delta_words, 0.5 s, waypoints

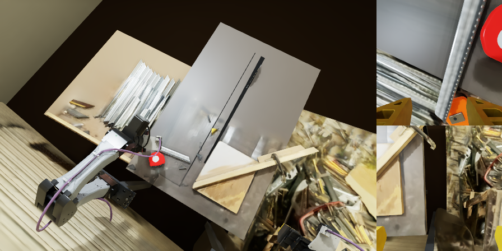R 352 716 -176, 24 90 37, 85 -1 -52, 93. L -193 919 170, 16 97 20, -14 22 -97, 44. Camera 1017, 0 97 25, 100 0 0

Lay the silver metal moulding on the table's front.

L right 12 down 46 near 10 tipnear 4 cw 11 tipleft 6 close 1
